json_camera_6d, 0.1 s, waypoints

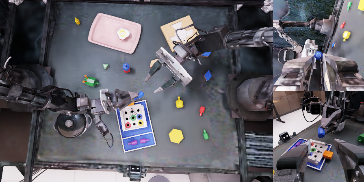R 54 -21 564, -78 63 -6, -62 -75 22, 42. L -4 20 564, 99 -12 6, -1 35 94, 16. Camera 708, 0 -15 -99
{"right": {"position": [0.054, -0.021, 0.564], "rotation": [-0.095, -0.205, -0.974, -0.624, -0.751, 0.219], "gripper": 0.042}, "left": {"position": [-0.004, 0.020, 0.564], "rotation": [0.132, 0.928, -0.347, -0.012, 0.352, 0.936], "gripper": 0.016}}

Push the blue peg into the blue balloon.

{"right": {"position": [0.054, -0.017, 0.573], "rotation": [-0.124, -0.230, -0.965, -0.615, -0.746, 0.257], "gripper": 0.041}, "left": {"position": [-0.005, 0.020, 0.566], "rotation": [0.131, 0.930, -0.343, -0.015, 0.348, 0.937], "gripper": 0.001}}
